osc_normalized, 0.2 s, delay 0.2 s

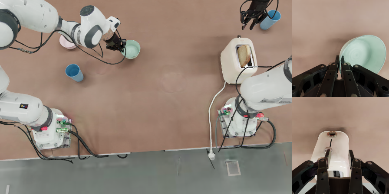R 424 -606 184, -32 3 -95, -5 -100 -1, 37. L 393 111 75, -1 -30 -95, 2 -95 30, 3. Camera -220 -9 1079, 29 -1 -96, -6 -100 -1

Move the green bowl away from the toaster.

[0.074, -0.153, -0.023, 0.025, -0.052, 0.004, -0.16, -0.006, -0.004, -0.067, 0.000, 0.000, 0.000, 0.99]
